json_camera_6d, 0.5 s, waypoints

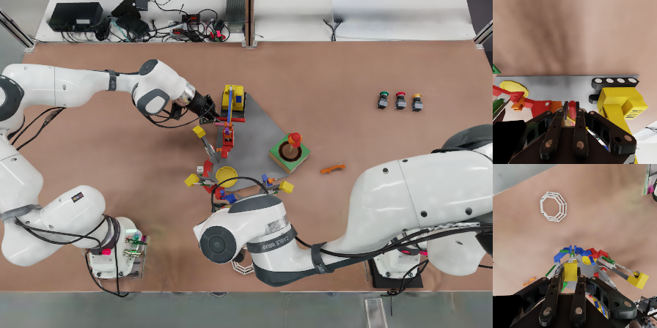R -29 142 806, 7 0 100, -95 -31 6, 26. L -123 -194 1076, 52 33 79, 7 -94 34, 16. Camera 1058, 0 -34 -94
{"right": {"position": [-0.029, 0.142, 0.806], "rotation": [-0.310, 0.951, 0.024, -0.949, -0.311, 0.062], "gripper": 0.026}, "left": {"position": [-0.123, -0.194, 1.076], "rotation": [-0.851, 0.122, 0.511, 0.071, -0.937, 0.342], "gripper": 0.016}}

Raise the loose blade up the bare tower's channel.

{"right": {"position": [-0.067, 0.156, 0.809], "rotation": [-0.597, 0.795, 0.107, -0.773, -0.606, 0.187], "gripper": 0.000}, "left": {"position": [-0.126, -0.190, 1.083], "rotation": [-0.863, 0.117, 0.491, 0.071, -0.935, 0.348], "gripper": 0.000}}
